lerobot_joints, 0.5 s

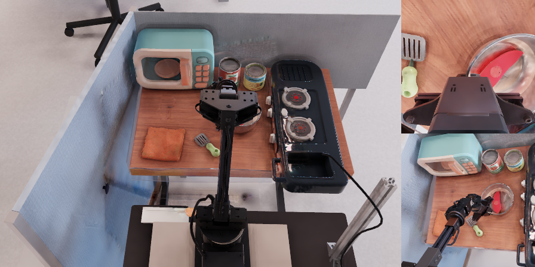R joints -2 16 24 -5 42 -52, 319 -29 41, 11 -8 -99, 78 -61 14, 8. Camera -366 38 889, 61 1 -79, 1 -100 0
{"j1.pos": -2.3, "j2.pos": 15.9, "j3.pos": 24.5, "j4.pos": -4.8, "j5.pos": 42.4, "j6.pos": -52.4, "grip.pos": 14}

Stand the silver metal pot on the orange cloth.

{"j1.pos": -2.5, "j2.pos": 11.7, "j3.pos": 22.6, "j4.pos": -4.2, "j5.pos": 49.0, "j6.pos": -53.0, "grip.pos": 0}
